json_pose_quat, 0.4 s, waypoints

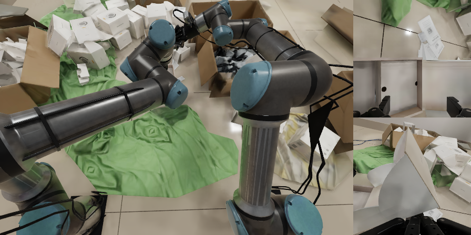R 784 19 222, 2 84 -55, 98 10 17, 0. L 630 43 222, 52 5 -85, 85 8 53, 87. Camera 69 1 751, 46 -2 -89, -3 -100 1
{"right": {"position": [0.784, 0.019, 0.222], "rotation": [0.295, -0.560, -0.679, -0.372], "gripper": 0.000}, "left": {"position": [0.630, 0.043, 0.222], "rotation": [0.182, 0.647, 0.712, 0.204], "gripper": 0.087}}

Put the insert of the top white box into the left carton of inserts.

{"right": {"rotation": [0.296, -0.560, -0.679, -0.372]}, "left": {"position": [0.615, 0.047, 0.205], "rotation": [0.175, 0.649, 0.715, 0.192], "gripper": 0.088}}
